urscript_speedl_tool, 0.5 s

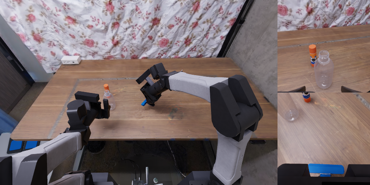R 49 566 466, -48 81 35, 58 -1 81, 18. L -200 534 410, 19 27 94, 98 1 -20, 74. Camera 637, -2 73 69, 100 2 0

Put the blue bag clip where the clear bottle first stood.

speedl(in_tool([0.088, 0.019, 0.072, 0.00, 0.00, 0.00]), a=5) # right
rq_move(238) # right
speedl(in_tool([0.000, 0.000, 0.000, 0.00, 0.00, 0.00]), a=5) # left
rq_move(0) # left
